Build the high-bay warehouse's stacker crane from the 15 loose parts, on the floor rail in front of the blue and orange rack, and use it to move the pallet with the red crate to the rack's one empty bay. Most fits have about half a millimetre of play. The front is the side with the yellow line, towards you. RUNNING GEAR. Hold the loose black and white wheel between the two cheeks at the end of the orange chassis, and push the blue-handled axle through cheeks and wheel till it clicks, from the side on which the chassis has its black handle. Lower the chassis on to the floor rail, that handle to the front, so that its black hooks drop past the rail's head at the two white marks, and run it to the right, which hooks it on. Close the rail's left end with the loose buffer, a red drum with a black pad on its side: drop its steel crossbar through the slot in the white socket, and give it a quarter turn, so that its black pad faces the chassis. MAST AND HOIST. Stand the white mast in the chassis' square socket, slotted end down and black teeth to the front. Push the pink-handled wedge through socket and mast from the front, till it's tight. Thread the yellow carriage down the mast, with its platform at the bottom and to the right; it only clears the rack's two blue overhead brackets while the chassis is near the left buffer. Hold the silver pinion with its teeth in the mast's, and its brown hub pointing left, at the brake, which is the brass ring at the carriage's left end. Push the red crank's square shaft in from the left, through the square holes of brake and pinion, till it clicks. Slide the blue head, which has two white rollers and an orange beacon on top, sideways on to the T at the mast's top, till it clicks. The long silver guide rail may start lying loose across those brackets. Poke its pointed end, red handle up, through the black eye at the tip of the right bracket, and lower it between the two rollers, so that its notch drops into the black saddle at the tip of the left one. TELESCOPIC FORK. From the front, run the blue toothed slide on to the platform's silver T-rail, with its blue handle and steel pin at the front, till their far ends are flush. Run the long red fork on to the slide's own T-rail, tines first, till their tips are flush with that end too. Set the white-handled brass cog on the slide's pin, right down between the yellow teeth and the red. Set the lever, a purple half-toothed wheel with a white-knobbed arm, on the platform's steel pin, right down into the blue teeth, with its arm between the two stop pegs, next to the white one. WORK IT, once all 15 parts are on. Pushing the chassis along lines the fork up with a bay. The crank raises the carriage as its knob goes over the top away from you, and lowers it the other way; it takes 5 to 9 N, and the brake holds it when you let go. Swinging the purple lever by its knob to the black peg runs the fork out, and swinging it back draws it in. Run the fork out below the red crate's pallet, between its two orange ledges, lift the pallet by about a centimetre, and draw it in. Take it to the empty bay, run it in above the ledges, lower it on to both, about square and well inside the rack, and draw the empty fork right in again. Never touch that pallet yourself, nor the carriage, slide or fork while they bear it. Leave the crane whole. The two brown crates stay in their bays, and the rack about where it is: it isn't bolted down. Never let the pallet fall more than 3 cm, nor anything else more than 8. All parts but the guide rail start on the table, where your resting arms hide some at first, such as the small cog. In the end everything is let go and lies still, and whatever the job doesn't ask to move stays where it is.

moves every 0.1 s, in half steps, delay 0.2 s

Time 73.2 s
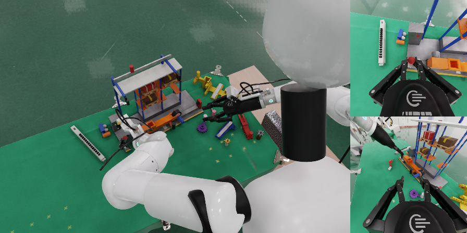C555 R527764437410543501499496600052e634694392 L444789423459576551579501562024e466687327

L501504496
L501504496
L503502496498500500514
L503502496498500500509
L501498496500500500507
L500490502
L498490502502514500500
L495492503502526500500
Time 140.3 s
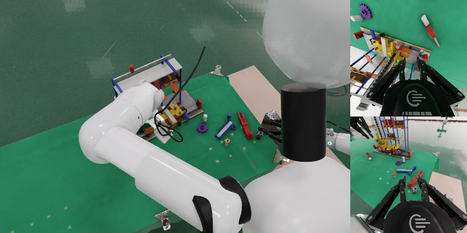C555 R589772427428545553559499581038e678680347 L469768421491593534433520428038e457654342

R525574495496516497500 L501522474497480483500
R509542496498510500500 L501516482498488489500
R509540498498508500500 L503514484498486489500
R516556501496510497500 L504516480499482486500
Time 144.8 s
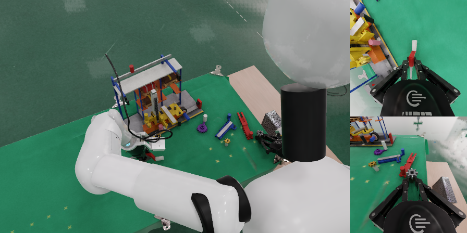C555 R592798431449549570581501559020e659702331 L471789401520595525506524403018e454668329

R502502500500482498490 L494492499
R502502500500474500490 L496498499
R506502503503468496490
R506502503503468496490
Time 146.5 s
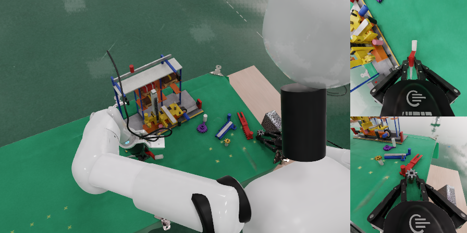C555 R592797432436549559567498574030e663699347 L470786401520595525506524403018e453666329

R505502487496532501500
R503502484496532501500
R501500484497532504500
R501500484497534504500
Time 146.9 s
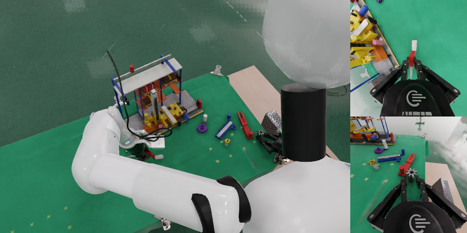C555 R593797431450550571581498558030e659701330 L470786401520595525506524403018e453666329

R498502487498520502500
R495500493497508504500
hold
hold
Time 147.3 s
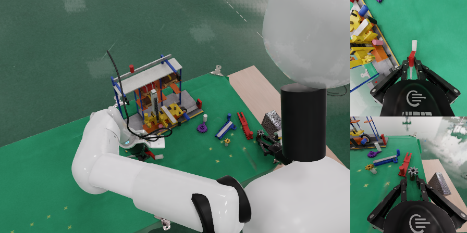C555 R593797429462550578590500544030e649704315 L470786401520595525506524403018e453666329

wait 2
R496506511
R494512521502502500500
R493510517502502500470
R493502507500500502470
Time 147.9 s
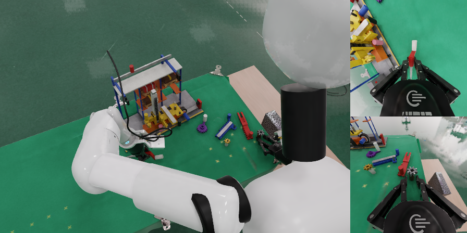C555 R594798430463550578590500543030e648704316 L470786401520595525506524403018e453666329

R496500501500500500480
R498500502500500500481
R498500500500500500481
hold
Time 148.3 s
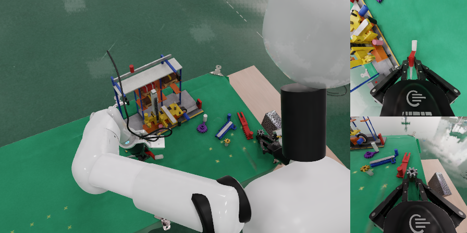C555 R593799432463550579591500543020e647706317 L470786401520595525506524403018e453666329

R498488500
R498476500
R502452500
R504440499502500500490
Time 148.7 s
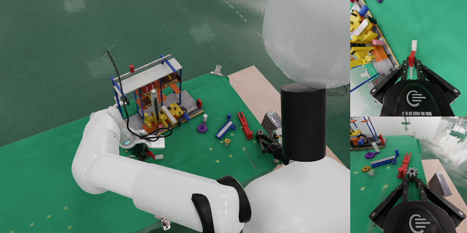C555 R592797432463550578590500543020e647705316 L470786401520595525506524403018e453666329

R502460498
R505492495
R503504496
hold
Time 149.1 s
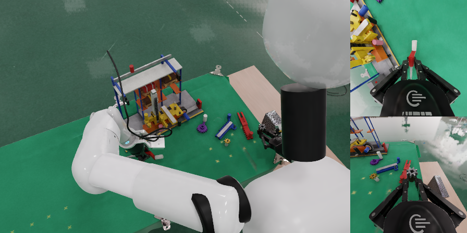C555 R592788432462548579590500543020e649702312 L470786401520595525506524403018e453666328

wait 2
R504496521499502508490 L495476481499492494490
R505494540499502516490 L491454464501486486490
R506490554503500519490 L484442454503482484490
R503492537502500511490 L491462470502488488490
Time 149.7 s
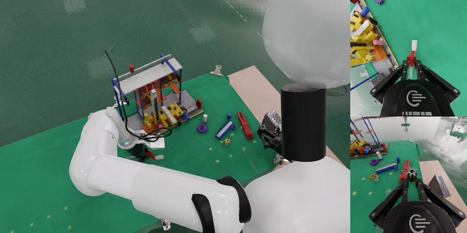C555 R593789433461548579591504542020e651702314 L470783399522594525509524403018e451665326

R495494528500498510490 L498462469500488488490
R480498521495496515490 L501450464501484484490
R481498525495496517490 L494440454504480480490
R488494520498498512490 L495462471502486488490
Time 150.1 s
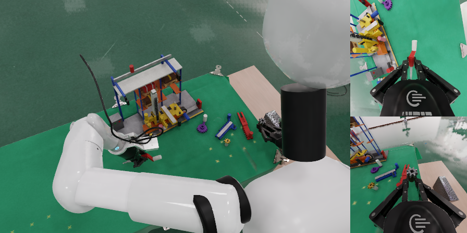C555 R592788440456544578590514542020e655703325 L468774392528592529520523405018e446661315

R479498514496496511490 L502464470501486486490
R466500510490494519490 L511452463502482478490
R467498512493494515490 L501456462501482482490
R459494513491492517490 L505460462502480480490
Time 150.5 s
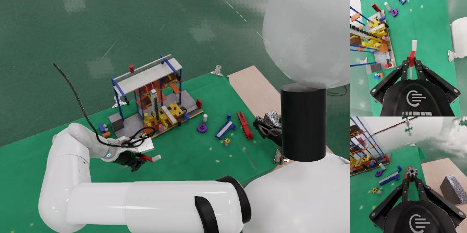C555 R588788443450543575587527542020e658702334 L469765385535588533533522408018e443657303

R442496507486490522490 L517452464503474472490
R433488508486488522490 L511456463502472470490
R429482507486490522490 L509462473501472472490
R452486505493492513490 L507476487501482482490
